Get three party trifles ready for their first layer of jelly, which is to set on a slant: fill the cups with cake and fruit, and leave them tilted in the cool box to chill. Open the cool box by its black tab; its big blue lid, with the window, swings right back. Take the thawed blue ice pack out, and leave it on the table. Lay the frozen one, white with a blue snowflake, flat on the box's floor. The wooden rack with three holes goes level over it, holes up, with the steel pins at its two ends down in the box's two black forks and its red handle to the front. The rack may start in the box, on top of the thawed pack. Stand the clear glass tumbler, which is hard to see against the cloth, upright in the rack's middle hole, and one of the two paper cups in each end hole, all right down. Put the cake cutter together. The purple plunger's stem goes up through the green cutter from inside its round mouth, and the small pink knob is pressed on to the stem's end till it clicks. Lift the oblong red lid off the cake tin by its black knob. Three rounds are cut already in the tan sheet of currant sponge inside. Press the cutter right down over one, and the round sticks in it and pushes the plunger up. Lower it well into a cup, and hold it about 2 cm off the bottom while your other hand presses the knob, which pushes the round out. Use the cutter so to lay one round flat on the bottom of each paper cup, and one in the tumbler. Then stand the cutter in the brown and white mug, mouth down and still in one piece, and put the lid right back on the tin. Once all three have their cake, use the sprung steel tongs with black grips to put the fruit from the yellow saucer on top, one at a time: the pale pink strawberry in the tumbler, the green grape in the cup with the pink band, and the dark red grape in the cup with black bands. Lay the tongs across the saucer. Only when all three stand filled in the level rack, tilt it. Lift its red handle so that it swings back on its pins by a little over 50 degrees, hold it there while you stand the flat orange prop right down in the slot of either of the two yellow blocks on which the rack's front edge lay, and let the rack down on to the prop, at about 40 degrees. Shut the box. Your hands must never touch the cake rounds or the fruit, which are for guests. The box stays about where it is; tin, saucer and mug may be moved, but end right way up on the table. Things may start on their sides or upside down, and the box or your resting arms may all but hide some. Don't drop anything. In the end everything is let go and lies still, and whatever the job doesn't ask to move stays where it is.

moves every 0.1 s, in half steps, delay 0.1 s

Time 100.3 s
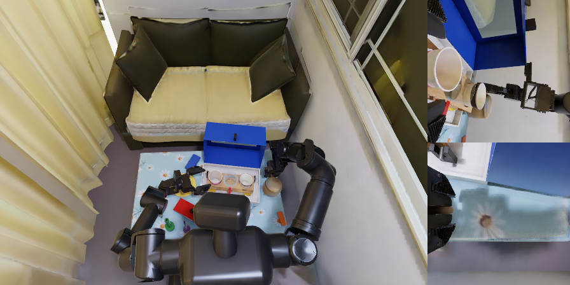C556 R583839410500599512600500503010e597708356 L499813399593513535535498406082e417776300

hold
R501476488 L502492478500510502494
R502452478 L501484454500520506494
R496430476504500502490 L501480424501534508494
R488420475508500505490 L503478400501546508487
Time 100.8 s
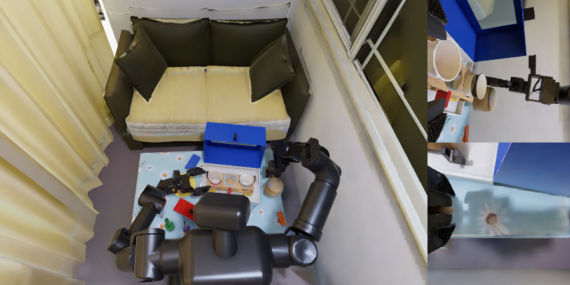C556 R584833407500599511600500502010e600703353 L499811392596515525526499403078e414775300

R474422476520498507490 L501488398501548510487
R463426479527498510490 L501494404501546510487
R452430473531498512490 L502506416501538508487e496496504
R448430474533496512490 L503510430502532506487e504502502
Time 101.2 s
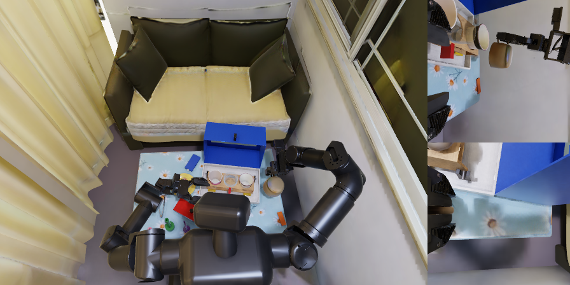C556 R580818404496596527600503502010e614693341 L499810372597522494494499400064e409771300

R438428472539492513490 L503510452502522504487
R432426469545492513490e579536401 L502508466502516504487
R430434465543490513490e568552411 L501504484502510502487
R432444465541488513490 L500500494500504500487
